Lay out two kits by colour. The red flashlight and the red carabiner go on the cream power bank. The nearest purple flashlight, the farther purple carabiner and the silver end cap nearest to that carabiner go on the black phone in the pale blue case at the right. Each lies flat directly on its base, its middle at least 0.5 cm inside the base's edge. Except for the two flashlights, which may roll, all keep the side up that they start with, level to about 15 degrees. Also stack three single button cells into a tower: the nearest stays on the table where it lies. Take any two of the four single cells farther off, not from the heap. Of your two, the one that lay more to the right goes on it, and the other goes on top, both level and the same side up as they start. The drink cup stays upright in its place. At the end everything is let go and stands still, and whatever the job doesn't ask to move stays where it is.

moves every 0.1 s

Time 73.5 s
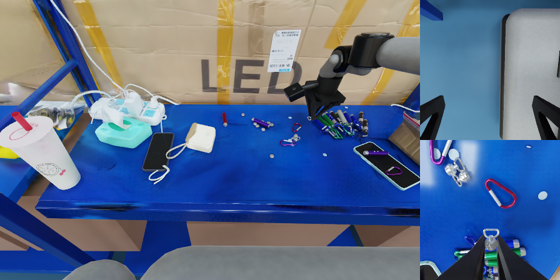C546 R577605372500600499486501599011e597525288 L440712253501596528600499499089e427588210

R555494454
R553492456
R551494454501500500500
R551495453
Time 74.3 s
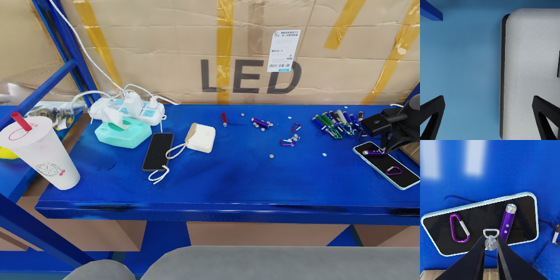C546 R611605341501600500486500599011e611514260 L440712253501596528600499499089e427588210

R507505491
R502502495
R501499498
R501498499
R501498499
R501498498
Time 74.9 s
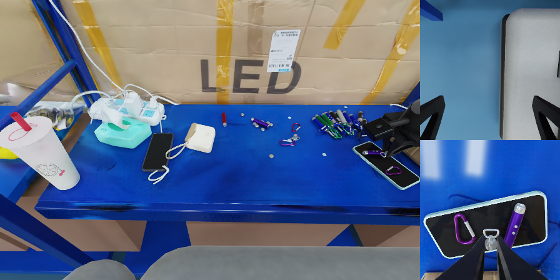C546 R612607340500600500486500599011e611515259 L440712253501596528600499499089e427588210

R500498499
hold
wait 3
R497505499
R495511498
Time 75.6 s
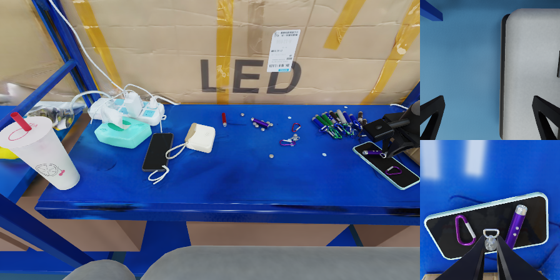C546 R611608339500600500485500599011e611515259 L440712253501596528600499499089e427588210

R496515498
R498516499
R498512501
R501508501
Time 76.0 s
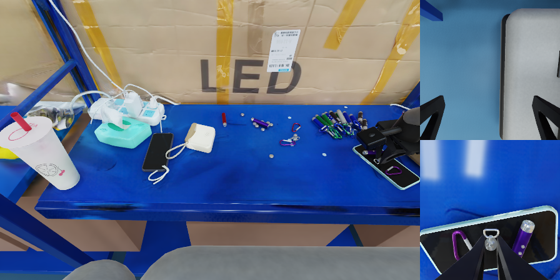C546 R610613339500600500485500599011e611516260 L440712253501596528600499499089e427588210

R502503501500500499514
R501501500500500499511
R500501501500500500506
hold
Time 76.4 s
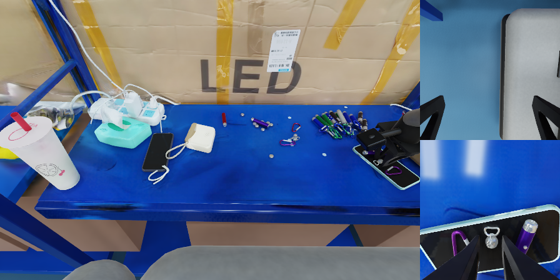C546 R611613339501600500485500599022e611517261 L440712253501596528600499499089e427588210

hold
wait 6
R500491500
R500483500
R495473504500498500514
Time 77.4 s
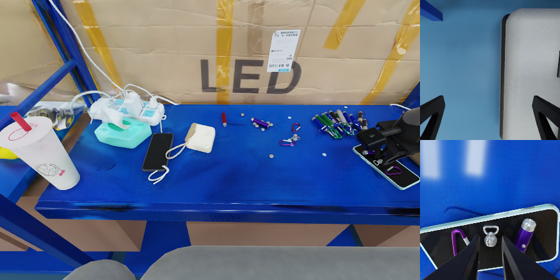C546 R610612339501600500484501599024e611516261 L440712253501596528600499499089e427588210

R489465509500497500514
R473474522500491500509
R462487531499487500500
R449497538499481501500
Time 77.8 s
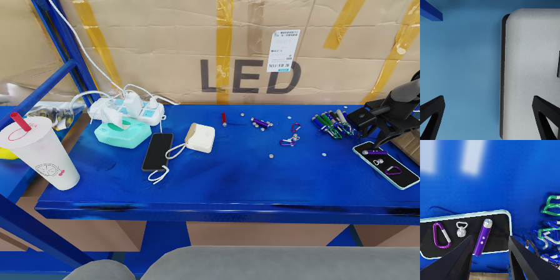C546 R600603350501600501472499596035e609516266 L440712253501596528600499499089e427588210

R446500540499477500500
R446502541498476500500
R445502541498477500500
R449503537498480500500
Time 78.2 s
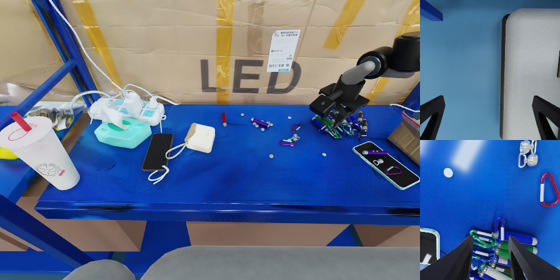C546 R580603368500600501443499582035e601524283 L440712253501596528600499499089e427588210

R452503533498483499500
R467507523499489499500
R477510515499493500500e485517518
R489514506499497499500e492514510
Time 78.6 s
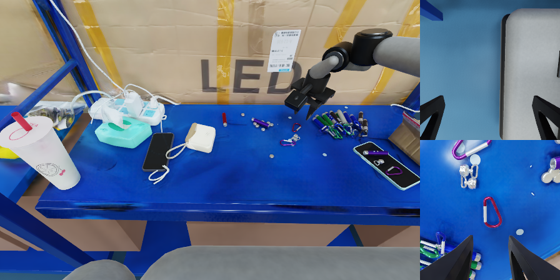C546 R566605378499600501432499573035e593531294 L440712253501596528600499499089e427588210

R498517501
R500513499
R499508501
R499502501
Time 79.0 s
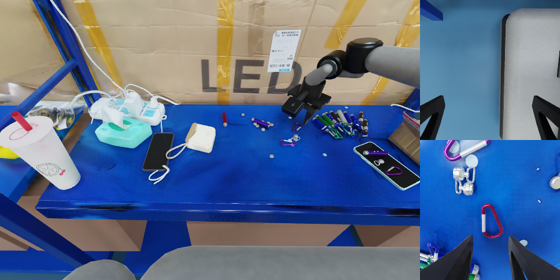C546 R566610377501600500432501573035e592534296 L440712253501596528600499499089e427588210

hold
hold
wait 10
R501504501
R501509503500499500500
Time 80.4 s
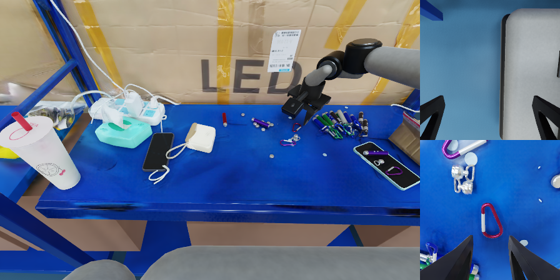C546 R567611378502600500432501573035e592535296 L440712253501596528600499499089e427588210

R499513501
R497514499
R497510499
R499508499
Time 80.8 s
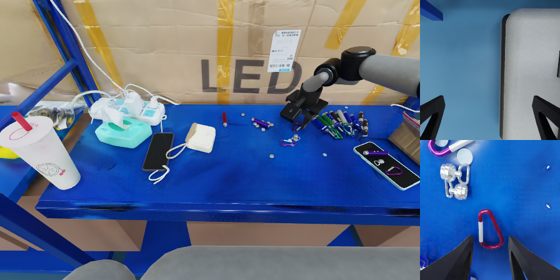C546 R567616378501600500432501573035e591537297 L440712253501596528600499499089e427588210

R499505499499500501478
R499504499499500501478
R500504498499499500488
R500502498499499500495
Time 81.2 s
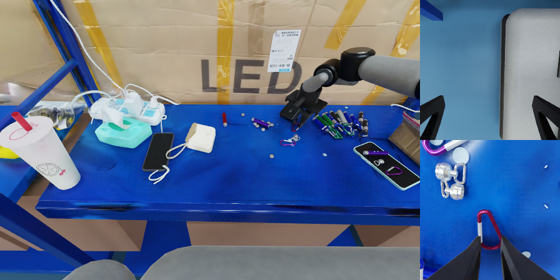C546 R567616379501600501432500573019e590538297 L440712253501596528600499499089e427588210

R500502498499500500495
R500502497499500500494
R500494497499500500505
R500486498
R492469497
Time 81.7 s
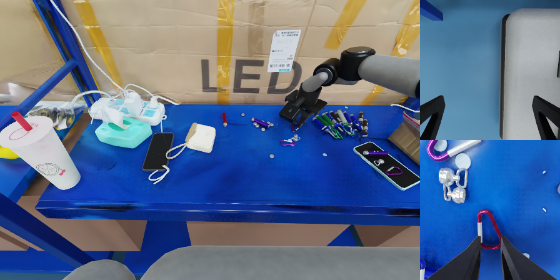C546 R566614378500600499431501572019e590536297 L440712253501596528600499499089e427588210

R488453498
R471453498502499500500
R459463495
R444481489501498499500
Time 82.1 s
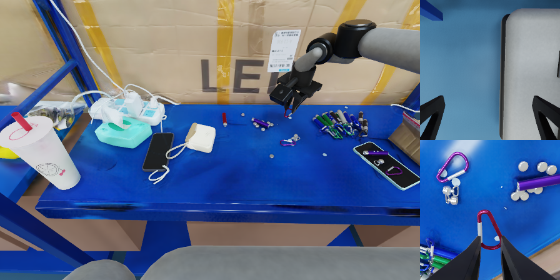C546 R554599377501600502431499573019e590529296 L440712253501596528600499499089e427588210

R436492488501497499500
R429496487501495499500
R429495489502496499500
R431495489503496499500
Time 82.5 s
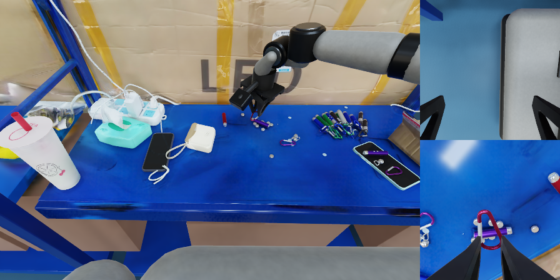C546 R527599373501600504429498571019e582529301 L440712253501596528600499499089e427588210

R432496488503496498500
R432496488502496498500
R431495488502496498500
R438496489502497499500e458496511
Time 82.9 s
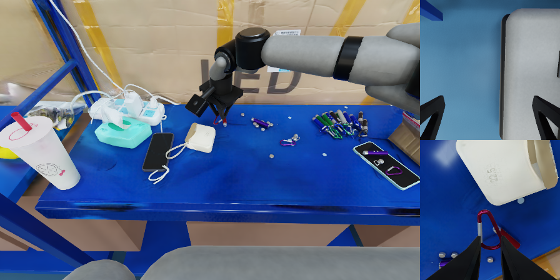C546 R501599369503600508426497567019e568531306 L440712253501596528600499499089e427588210

R447498490e459496508
R462500494501499500500
R474503495
R488503498
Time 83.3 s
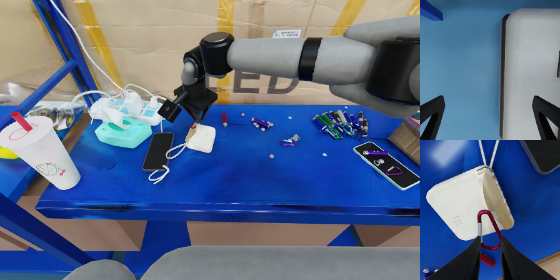C546 R487600367503599509425496566019e558531308 L440712253501596528600499499089e427588210

R498501500
hold
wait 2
R501505500
R502511500
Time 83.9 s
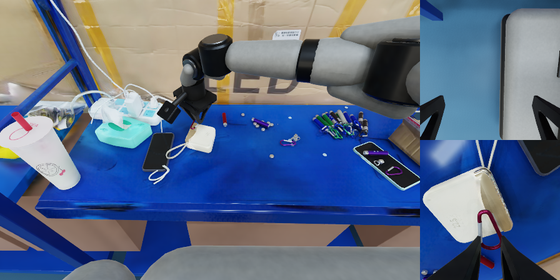C546 R487601367503599510425496566019e557532308 L440712253501596528600499499089e427588210

R502515500
R502515500
R499510500
R498506499
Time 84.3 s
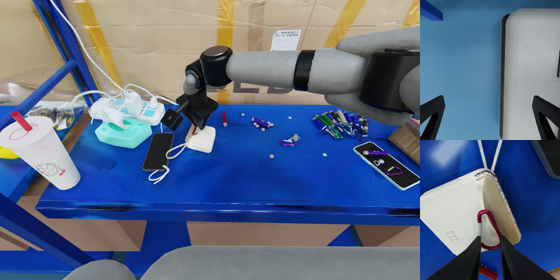C546 R488607367504599510426496567019e557534309 L440712253501596528600499499089e427588210

R498502500500499500514
R499500499500499499511e496494500
R499499500500499500507e496494500
hold
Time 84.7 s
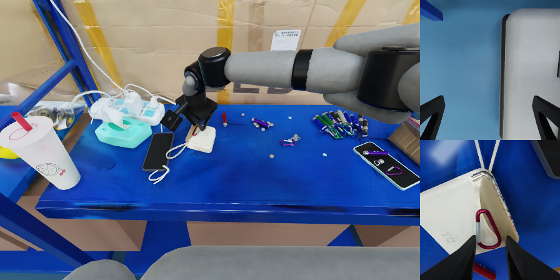C546 R487607368504599511425496566030e556534308 L440712253501596528600499499089e427588210

hold
hold
R500492499
R500484499
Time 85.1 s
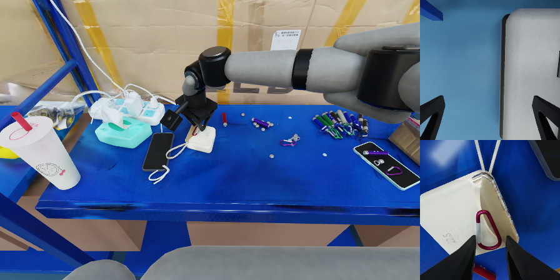C546 R487606367504599510425496566030e556533308 L440712253501596528600499499089e427588210

R503479502500496499494
R508476506501493498494
R518485513502485498500
R526493519502477497500
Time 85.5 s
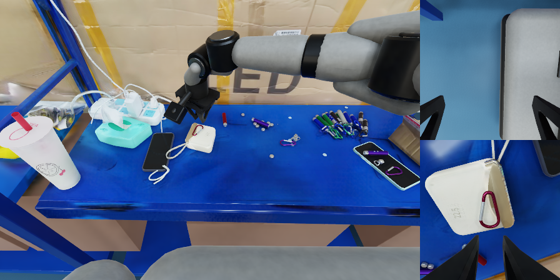C546 R490600369503599511414497551024e558530308 L440712253501596528600499499089e427588210

R538498528504473496500
R541498533504471497500
R536504528503472497500
R529509524503475497500
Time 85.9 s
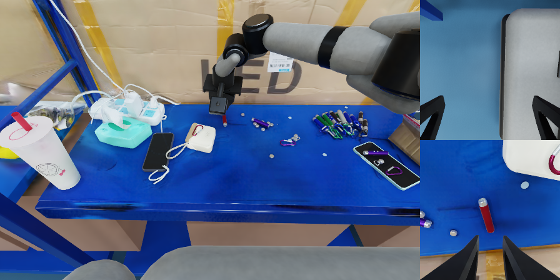C546 R507600382502598518401500513024e559530308 L440712253501596528600499499089e427588210

R511515512502481498500
R500517507501487499500
R496518504500493500500
R495517501
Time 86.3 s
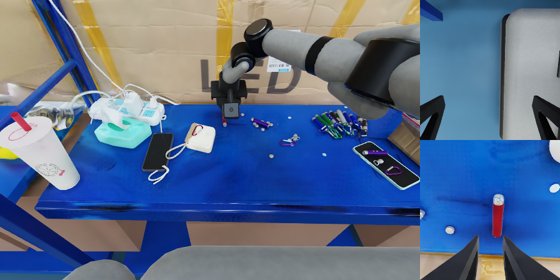C546 R509607386501598520400501498024e553534310 L440712253501596528600499499089e427588210

R495512500
R496507500
R498502500
hold
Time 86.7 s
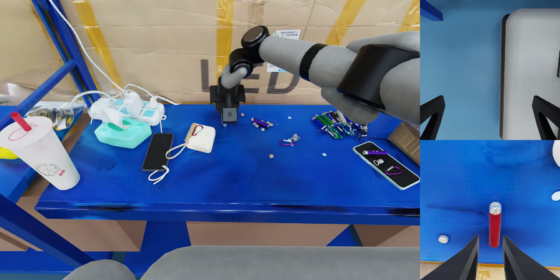C546 R508610386500598519400501497024e552536310 L440712253501596528600499499089e427588210

hold
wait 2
R497503500
R495507501500499500500
R495509500
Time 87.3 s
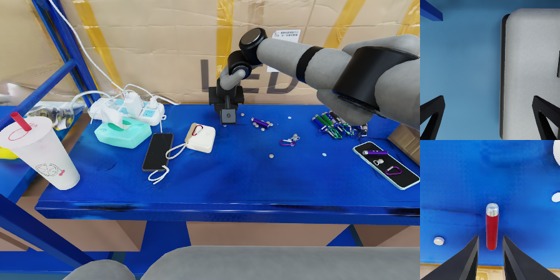C546 R507612386500598520400501497024e550537310 L440712253501596528600499499089e427588210

R498510498
R499508499
R500506500
R499504500500500500484
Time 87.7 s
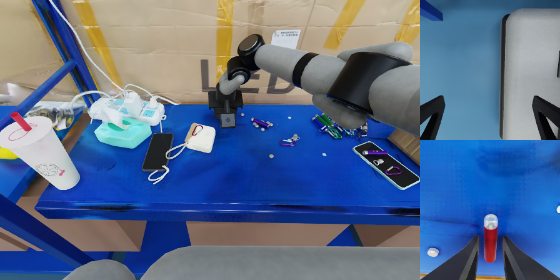C546 R507615386500598519400501496019e550539311 L440712253501596528600499499089e427588210

R499502500500500500484
R500500500500500500492
hold
hold
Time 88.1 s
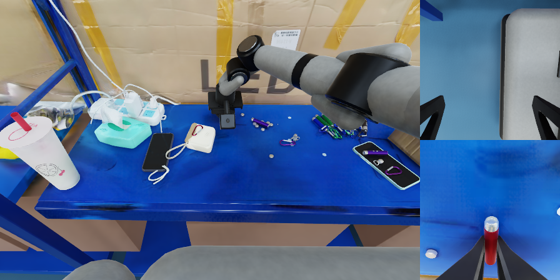C546 R507615386500598519400501496011e550539311 L440712253501596528600499499089e427588210

R500498500
R500491500500500500505
R500484500
R497466494501504500500
R496452489503508499500
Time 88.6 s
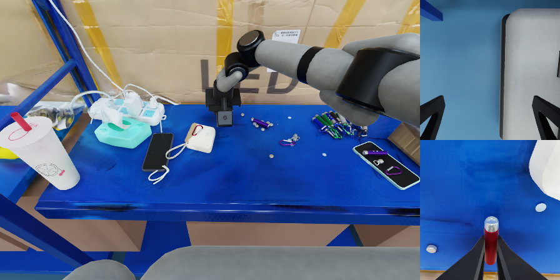C546 R504609382499598518400499499011e553535310 L440712253501596528600499499089e427588210

R490456475505517498500
R486467462506526498500
R483485450505527498500
R482493451505528498500
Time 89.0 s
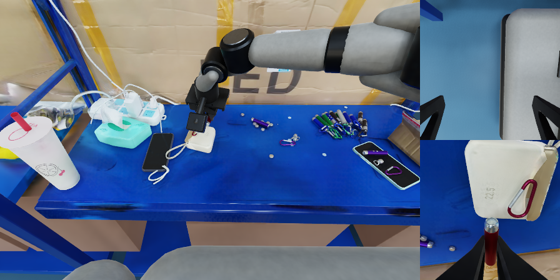C546 R495599366507596525406498533011e564525306 L440712253501596528600499499089e427588210

R488499465504520498500
R492503477502512499500e496500500
R498502490500506499500
R500500495
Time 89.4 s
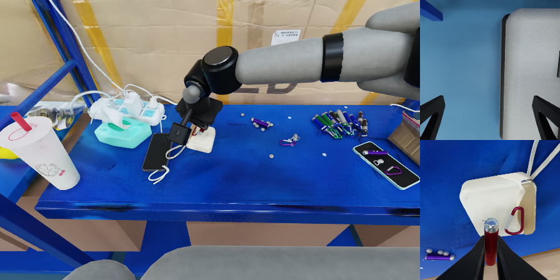C546 R492600359512596527413497548011e564524305 L440712253501596528600499499089e427588210

R502500498
R502499498
R502499498
hold
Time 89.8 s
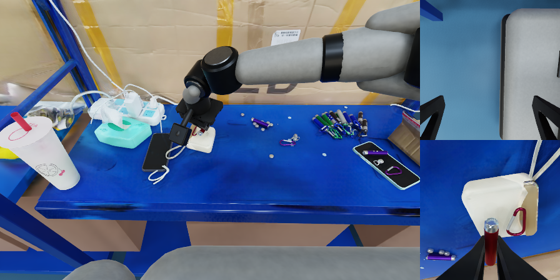C546 R492600359512596526412498548011e564524305 L440712253501596528600499499089e427588210

hold
hold
R499505498
R498511496
R498515497
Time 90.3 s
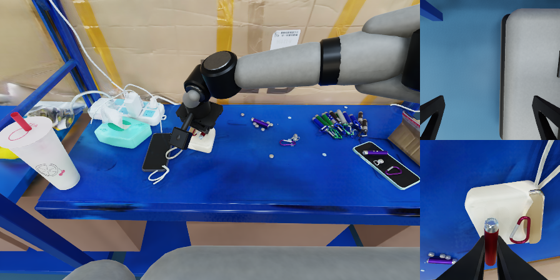C546 R492603357514596525412500548011e563525305 L440712253501596528600499499089e427588210

R498514500
R498509503
R499506502
R498502502502500501514
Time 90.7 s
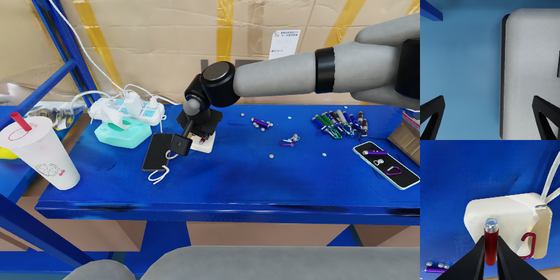C546 R492607357514596525412500548013e563528306 L440712253501596528600499499089e427588210

R498500503502500501511
R498500502501500501507
R497499502
R497499502
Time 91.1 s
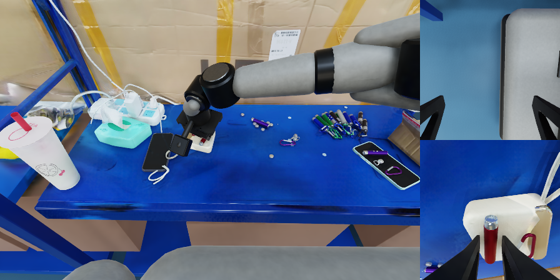C546 R492607357513596525412500548022e563528306 L440712253501596528600499499089e427588210

R498499502
R499499502
hold
hold
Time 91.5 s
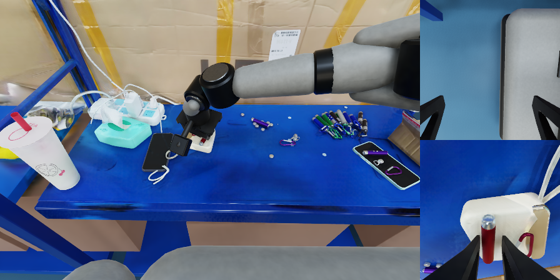C546 R492607357513596526412499548022e563527306 L440712253501596528600499499089e427588210

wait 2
R500491500
R500484500
R506479501498501500500
R514477503497502500500
R531486508493504502500
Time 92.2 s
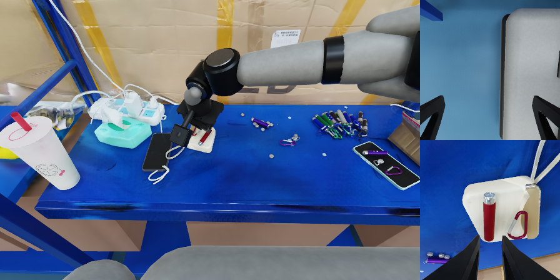C546 R493600359511596524413497549022e566525305 L440712253501596528600499499089e427588210

R543495511490504504500
R557499516487507507500
R565502518483509509500
R567501520482510510500
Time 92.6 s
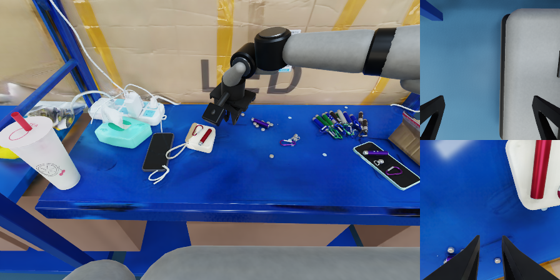C546 R514599366500600506417497556022e577526302 L440712253501596528600499499089e427588210

R566502518482509509500
R557507513485507507500
R548510511487506506500
R530514506491503505500
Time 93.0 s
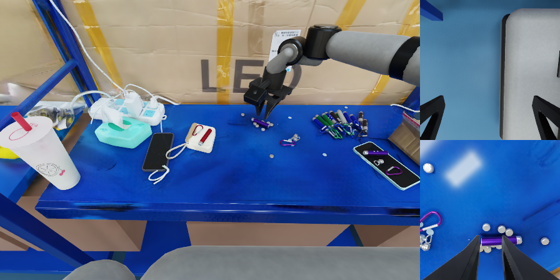C546 R536602373489599488424500565022e582532301 L440712253501596528600499499089e427588210

R517518504494502503500
R501518500496498501500e489506506
R497516500e488503506
R496509500
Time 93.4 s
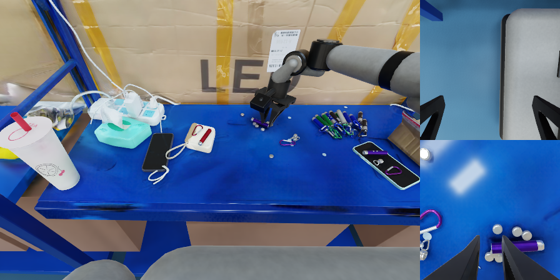C546 R539610373488598483424502565022e579536303 L440712253501596528600499499089e427588210

R496503501
hold
hold
R499498500
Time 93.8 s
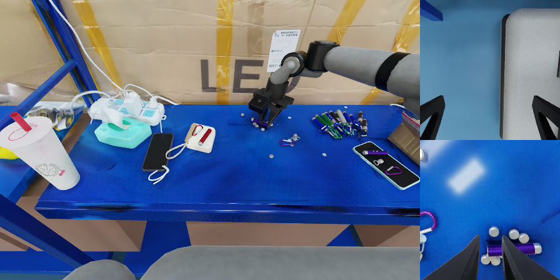C546 R538610373488598483424502565022e579536304 L440712253501596528600499499089e427588210

R499498500
R499498500
R499498501
R499498500
hold
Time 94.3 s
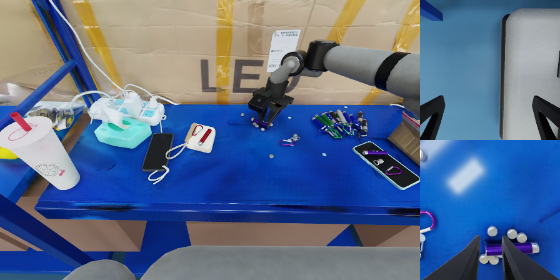C546 R538610374488598483423501564022e578536304 L440712253501596528600499499089e427588210

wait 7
R500504501
R500509501
R501513501
R500514500
R500511500
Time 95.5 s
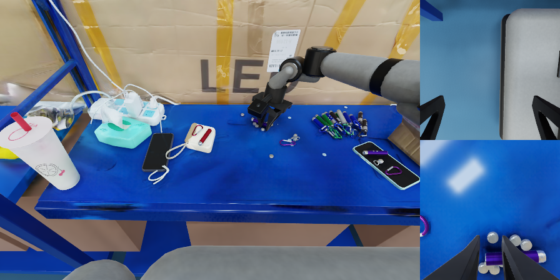C546 R538615374488598483423502564022e578538304 L440712253501596528600499499089e427588210

R499508500
R500505501500501500485
R500504500500501500485
R501504499500500500494e496495501
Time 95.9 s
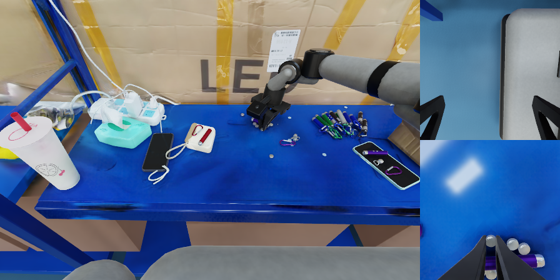C546 R537616374487598484423500564009e577539304 L440712253501596528600499499089e427588210

R502503499e496495501
R503502499
R503502498
R503495498
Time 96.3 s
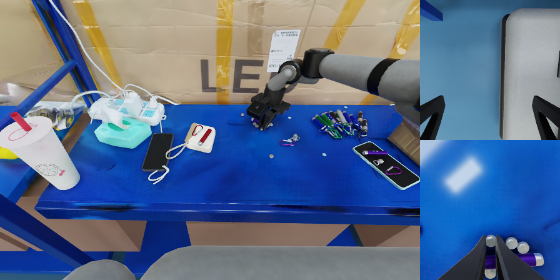C546 R537616374487598485423500564009e577537304 L440712253501596528600499499089e427588210

R502487498
R502473492
R503461487
R507466471
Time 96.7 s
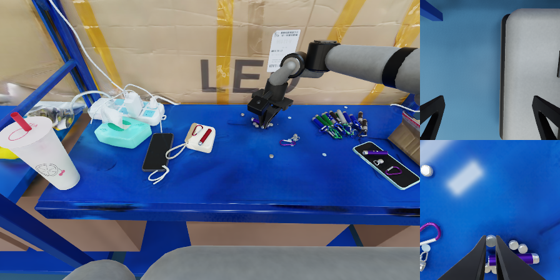C546 R536608368487598483423501563009e582532301 L440712253501596528600499499089e427588210

R510480455
R511491448
R512493449
R508492467
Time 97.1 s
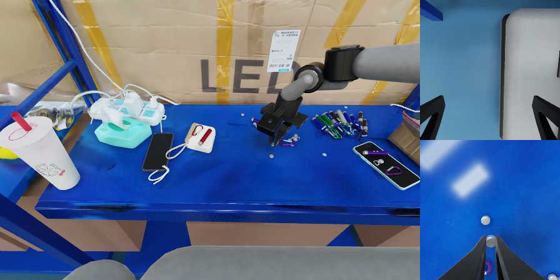C546 R539606347488598482422502563009e593521289 L440712253501596528600499499089e427588210

R505493481
R502498496
R498502500
R498506505
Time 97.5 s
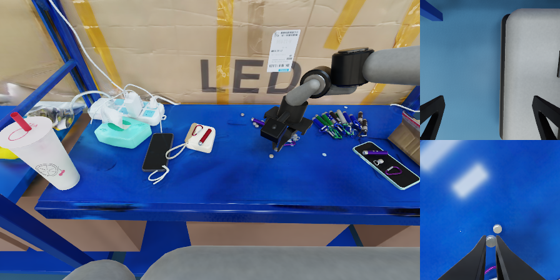C546 R540607344487598483423501564009e595519287 L440712253501596528600499499089e427588210

R498509505
R497506503
R498503503
R499500503
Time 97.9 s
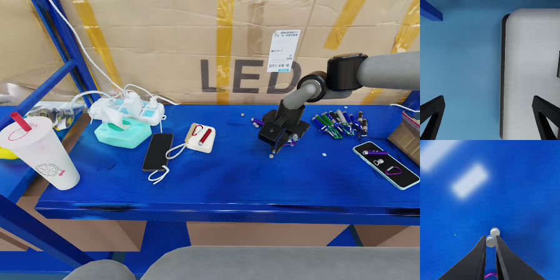C546 R539609344487598483423501564009e595521288 L440712253501596528600499499089e427588210

R500499503
R499498503
R499498502
R499498502
R499498502
R499498502
R500498502
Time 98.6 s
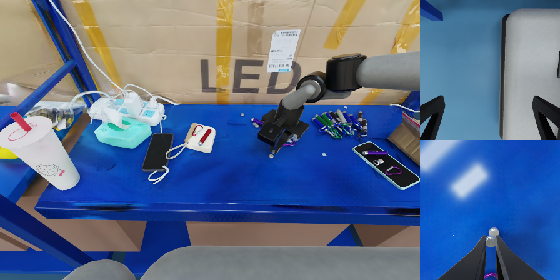C546 R539610345487598484423501564009e595521288 L440712253501596528600499499089e427588210

R501498501
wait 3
R499504502
R497509503
R497511501
R498511498
